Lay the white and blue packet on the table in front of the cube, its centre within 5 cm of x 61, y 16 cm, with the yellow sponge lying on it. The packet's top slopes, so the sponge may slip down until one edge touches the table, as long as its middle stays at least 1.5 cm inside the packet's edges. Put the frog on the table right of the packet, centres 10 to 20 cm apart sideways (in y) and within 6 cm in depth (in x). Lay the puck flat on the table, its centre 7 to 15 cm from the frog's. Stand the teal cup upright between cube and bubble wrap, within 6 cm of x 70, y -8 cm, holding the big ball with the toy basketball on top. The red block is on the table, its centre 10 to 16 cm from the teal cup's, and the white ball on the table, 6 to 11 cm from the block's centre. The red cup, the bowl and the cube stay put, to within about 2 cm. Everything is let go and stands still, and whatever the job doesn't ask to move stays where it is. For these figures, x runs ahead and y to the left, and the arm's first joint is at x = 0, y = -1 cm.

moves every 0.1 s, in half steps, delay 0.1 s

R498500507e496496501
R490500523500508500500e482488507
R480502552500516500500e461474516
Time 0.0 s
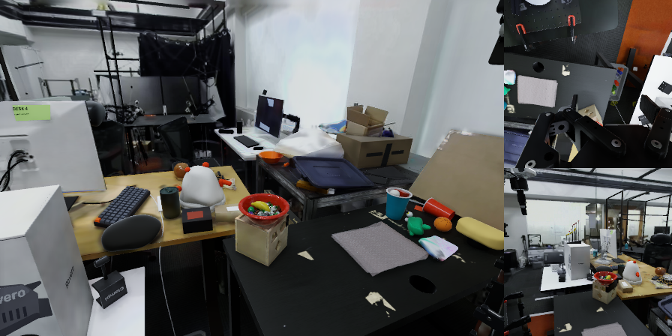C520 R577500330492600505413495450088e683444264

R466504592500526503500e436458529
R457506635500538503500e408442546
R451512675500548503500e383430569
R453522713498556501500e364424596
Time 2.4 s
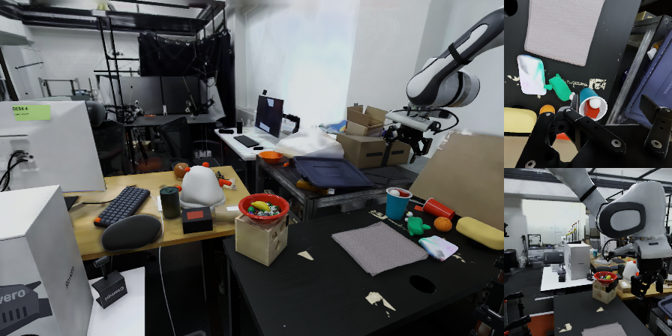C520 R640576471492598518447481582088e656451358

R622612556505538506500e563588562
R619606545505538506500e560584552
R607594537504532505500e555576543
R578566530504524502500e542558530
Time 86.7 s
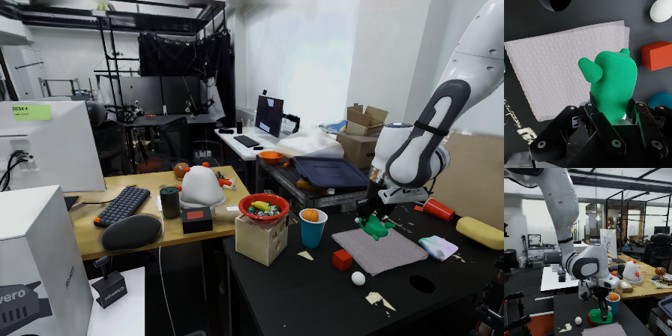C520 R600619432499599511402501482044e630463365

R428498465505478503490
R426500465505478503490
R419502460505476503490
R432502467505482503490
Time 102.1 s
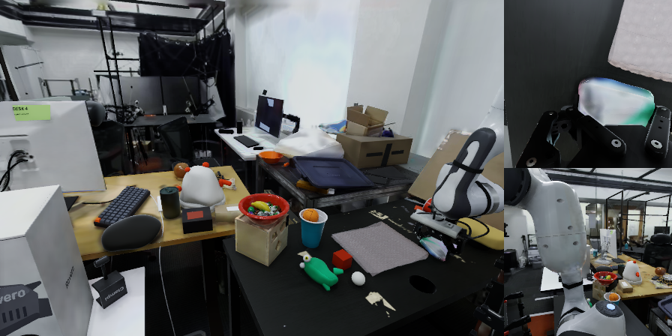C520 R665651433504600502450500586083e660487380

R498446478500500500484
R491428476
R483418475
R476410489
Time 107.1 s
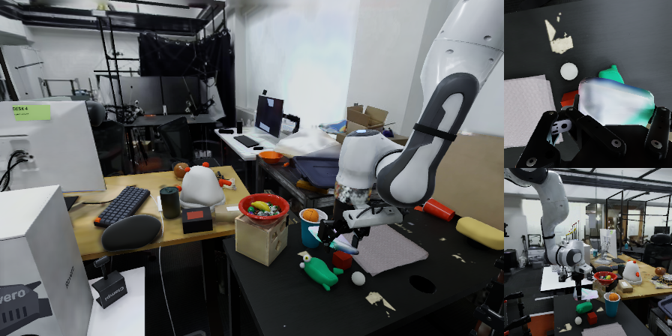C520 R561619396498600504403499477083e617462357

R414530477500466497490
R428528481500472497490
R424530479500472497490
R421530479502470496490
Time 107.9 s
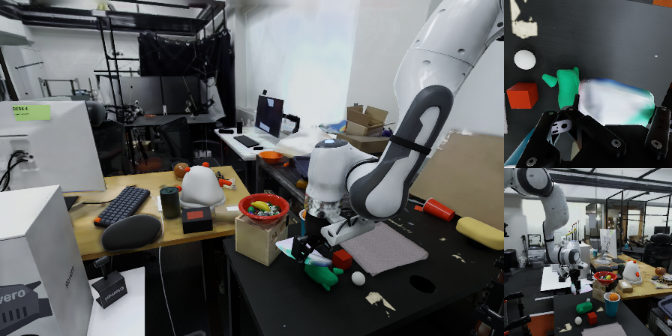C520 R540623387498600503414500450083e607469357

R430546487502468499490
R433560487500476497490
R436572487500482497490
R447588491500488497490
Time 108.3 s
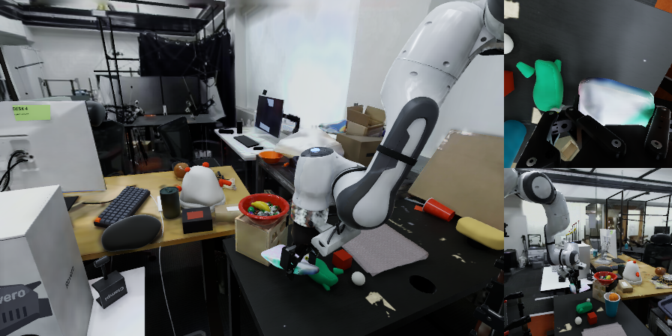C520 R531628384497600503421500439083e603476357

R454600494502492499490
R470608501502494499490
R481610508
R486600508
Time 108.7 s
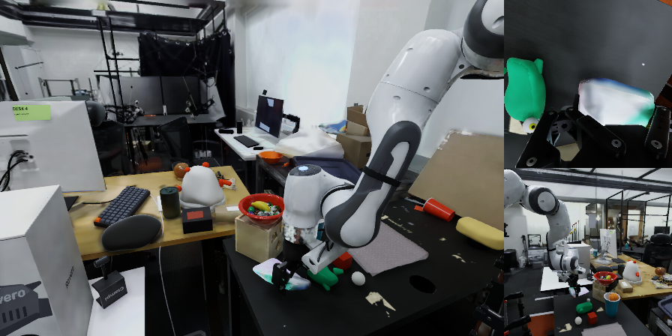C520 R528640382498600502422500437083e598486358

R489588506
R494562502
R497540497
R496524498505498503514
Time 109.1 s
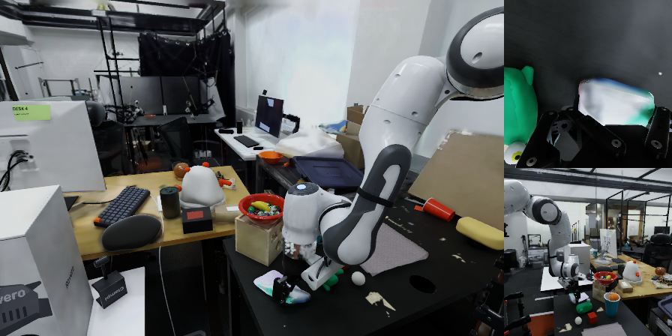C520 R529650381499600501423500436083e596493359

R493514501504500502505
R492510499504500502505
R492510499
R492510499
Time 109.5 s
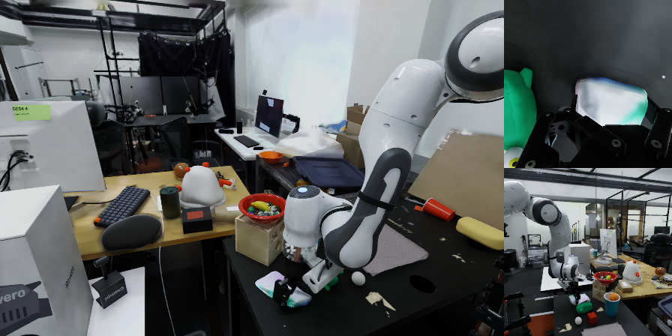C520 R529650381499600502423500436088e595494359

R493510501
R493510501
R493510501
R493510501
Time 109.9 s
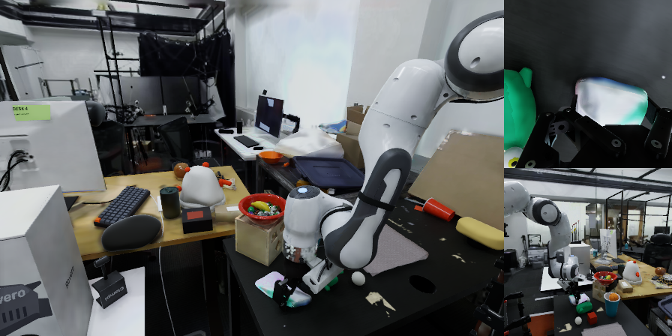C520 R529650381499600502424500436088e595494359

R493510501
R491504505509502495500
R491500508513502487500
R488490510519500479500
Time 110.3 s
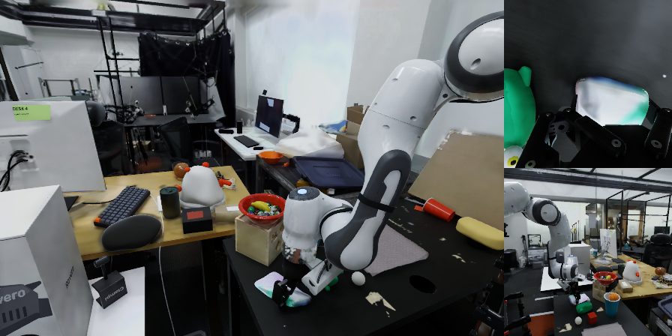C520 R529650382499600504423502436088e594494357

R490482513525500470500
R509448495523502471500
R528416475518502475500
R550406467512502486500
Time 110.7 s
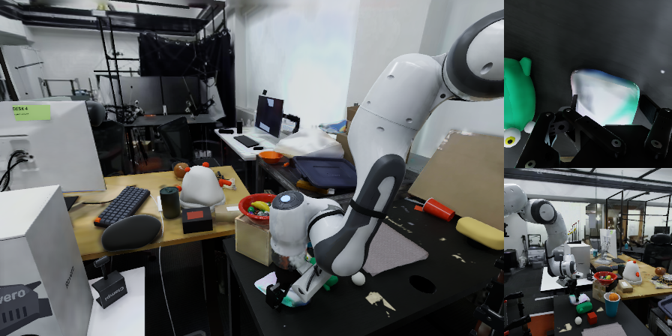C520 R526649381509599515424516436088e588493350

R573404467507502492500
R590410468503504497500
R594416463501504502500
R600426458500504513500
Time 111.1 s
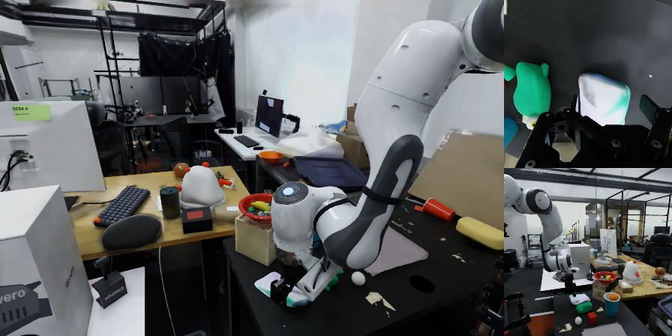C520 R531637378511597520424521438088e588481344

R606432453502506522500
R599444457501506520500
R586434464501506517500
R568420473500506516500
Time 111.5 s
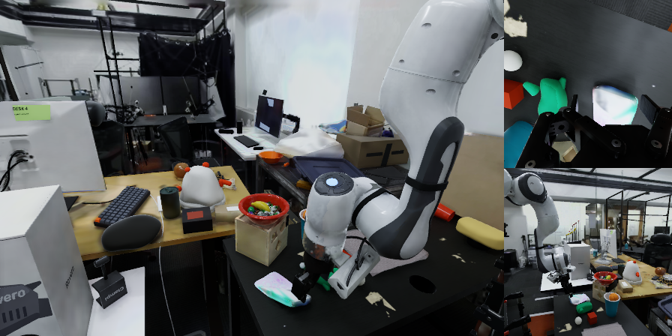C520 R541632374501598521422514439088e591471340

R556406483501506517500
R552400489502506519500
R549378504502506522500
R545360518503508523500
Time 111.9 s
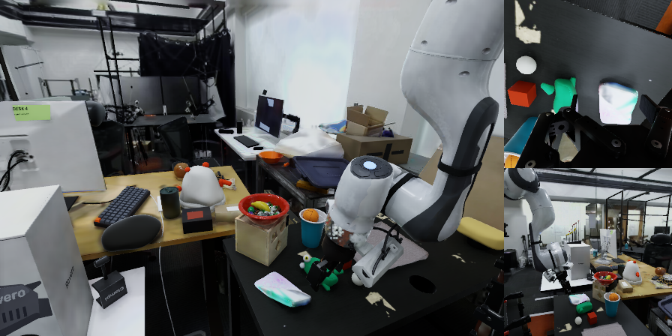C520 R548619375490597523420506440088e593462332

R534390511501506517500
R528426500500506510500
R523464487498504504500
R516486482
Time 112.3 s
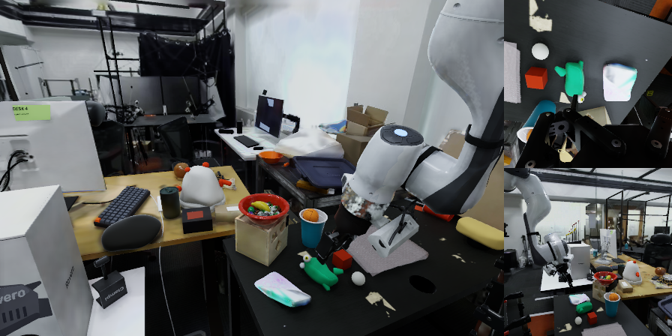C520 R550606378483595525419501442088e598454327

R513496484
R512496490
R512496493
R513494494
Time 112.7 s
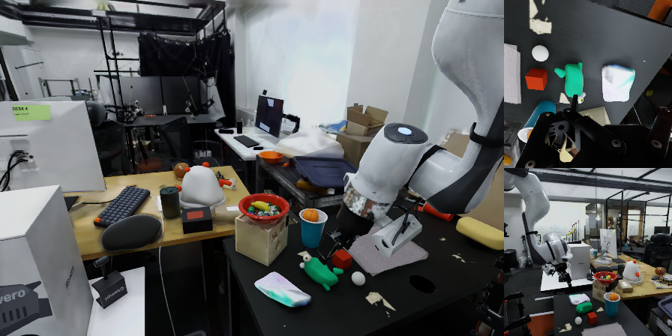C520 R551606377483595525418501442088e598453326

R513494494
R512496493
R512496493
R512496493
R512496493
R512496493
R511494494
R507494497
R503492497
R503494500
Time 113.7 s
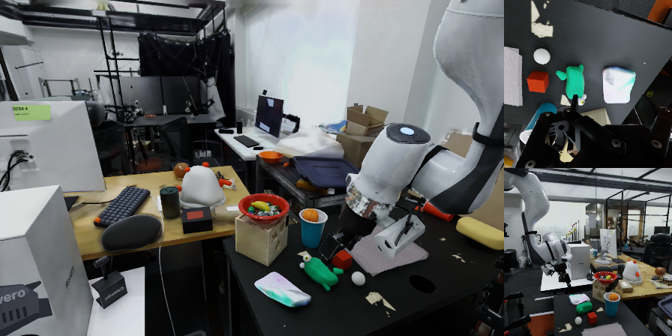C520 R552606376483596524418500443088e598453326

R503494500
R503496500
R502496499
R500496500e511494507
R500496500e511494507
R500494503
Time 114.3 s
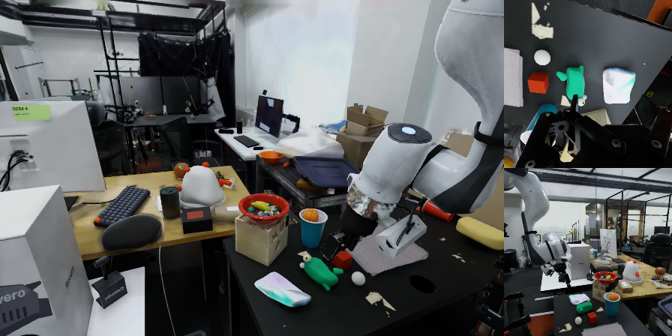C520 R552606375483596524418500443088e599453326

R495494509
R492494512
R492496512
R493496511
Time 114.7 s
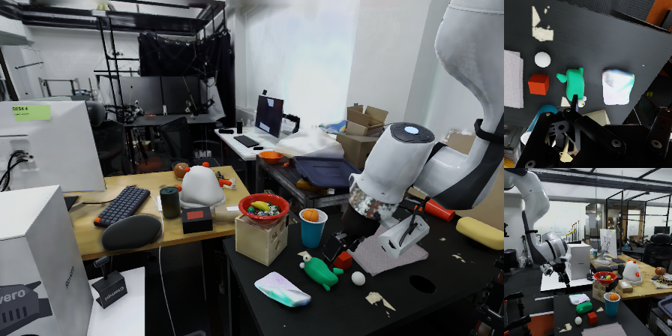C520 R553606375483596524418500443088e599453326

R494498512
R494498512
R494498515e510498515
R499498527e512500521
R504500546504502499500e513500528
R511502565506504498500e516504536
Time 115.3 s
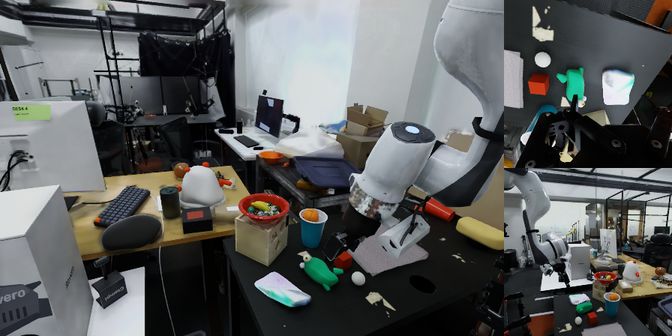C520 R553606376483596523418500443088e600453328

R521504583506504495500e517506543
R530508601508504494500e520510551
R544512619508502491500e522512556
R560516629508502488500e526516564
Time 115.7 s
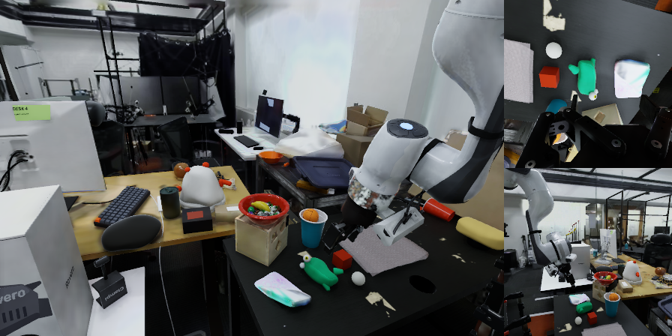C520 R557605386484595526416501446088e602453333

R578520638507504487500e529520571
R591524645506504485500e536524579
R606526651506504485500e542528584
R620528652505504483500e549530586
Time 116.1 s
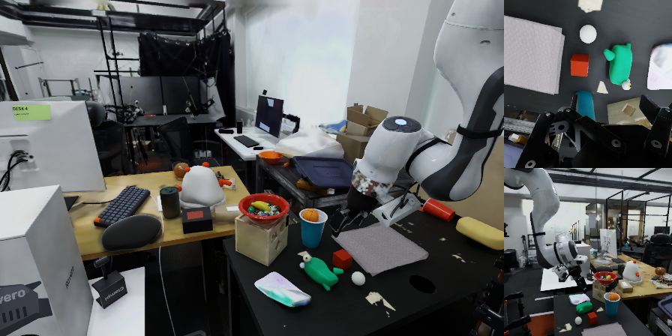C520 R571606409491595531414508450088e608455343

R637530651503506482500e557532587
R650532648501506482500e567534587
R664534640496508483500e576534585
R678536629493508482500e584536582
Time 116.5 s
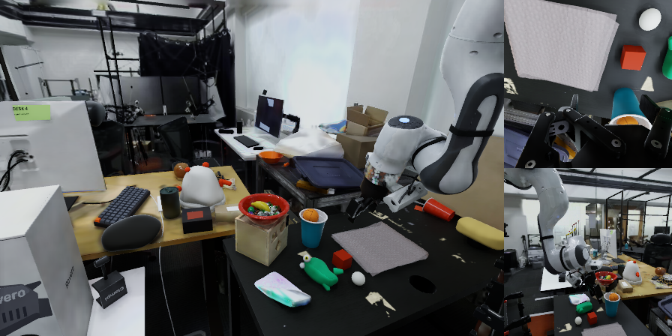C520 R591608428498594533412515454088e616457353

R690538614490508485500e591536578
R698540600489506486500e599536572
R704540584487506490500e604538565
R709540568485506491500e610538557
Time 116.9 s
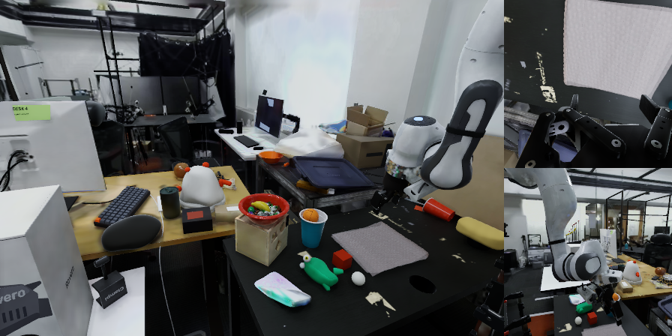C520 R626611446508595530411520460088e632461364

R708540551485508494500e614536549
R704540536485506497500e615536541
R698540523484506500500e616536532
R688540510484506503500e614536524
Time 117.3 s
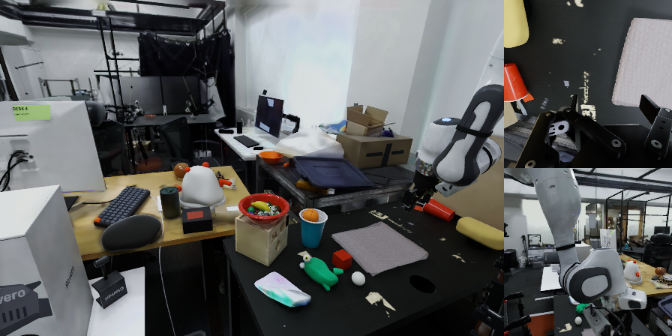C520 R656614452513596525409521464088e646464369

R676540499485506507500e611534516
R663538492486504508500e607534509
R650536485488504510500e601532504
R633534480489502512500e596530497
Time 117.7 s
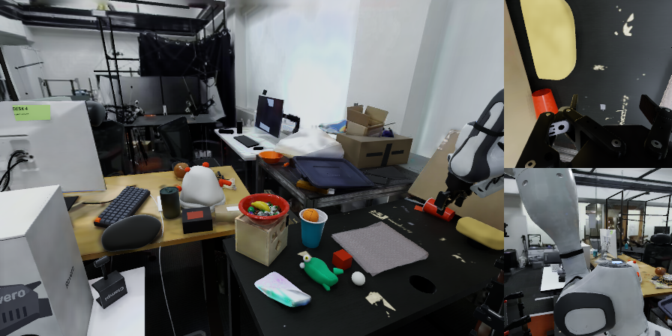C520 R689618450513597519407519468088e663467370

R619532479492502512500e589528495
R600530478493502513500e579528493
R582528480494500512500e568526492
R563526485494500512500e556524493
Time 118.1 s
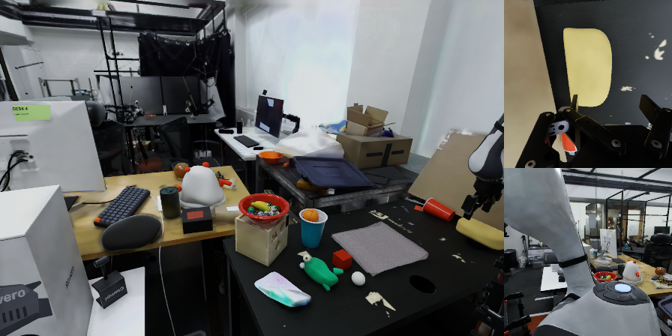C520 R706620446511598517406516470088e673469369

R541524490496498511500e545520495
R523520497498498510500e532518498
R504518502498498510500e523516500
R494516505496496508500
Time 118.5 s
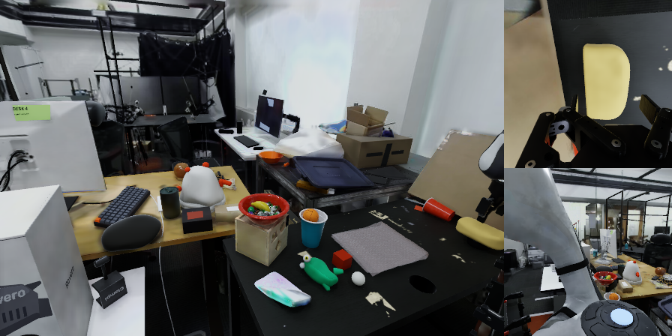C520 R715621443510598516405514471088e679471368

R489514506496496508500
R489514506498496507500
R494514505498498507500
R494514505498498507500
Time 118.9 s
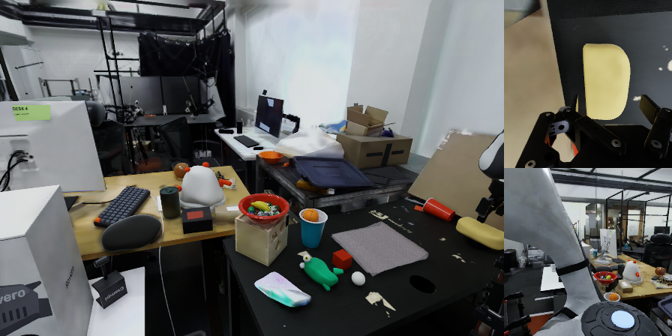C520 R715621443509598516405513471088e679471368

R494514505498498507500
R494514505498498507500
R494514505498496507500
R495514504497496505500
R500510503
R500506500
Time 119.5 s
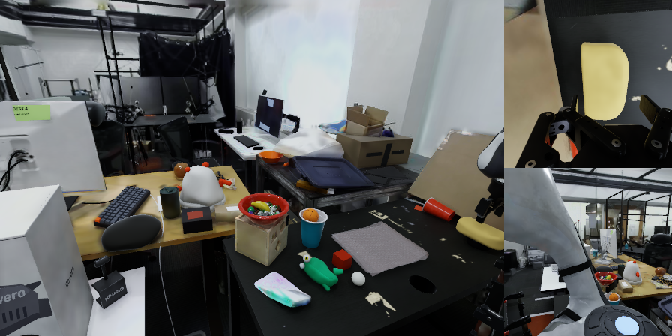C520 R714622444507599515405512470088e680472368

R498504501
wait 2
R497504500
R497504500
hold
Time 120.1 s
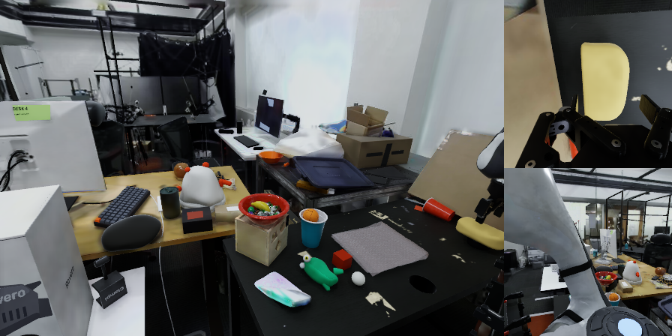C520 R714622444507599515405511470088e680472368

hold
hold
hold
hold
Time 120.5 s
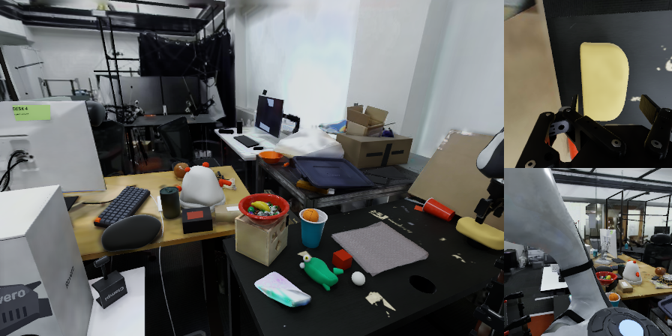C520 R714623444506599515405511470088e680472368

hold
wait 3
R505514506
R508528514
R510542515500498500500
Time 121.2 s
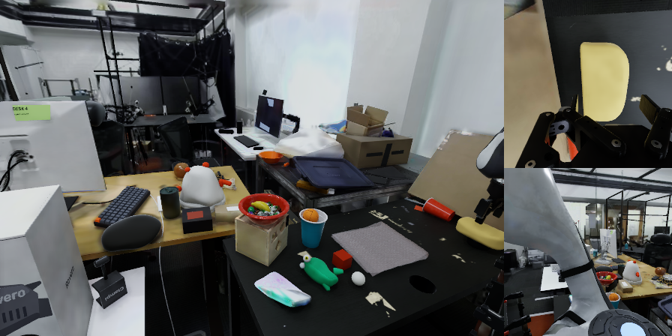C520 R714623444506599514405510469088e681473369

R508552517
R507558515
R508558517
R507554515
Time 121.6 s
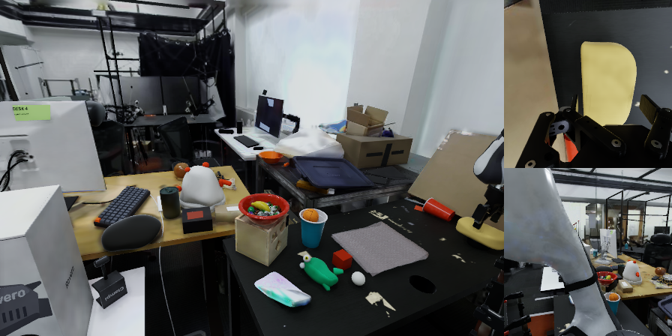C520 R715630445505599514405509469088e682479371

R507550515
R502534506
R499522498
R500508500506498498460
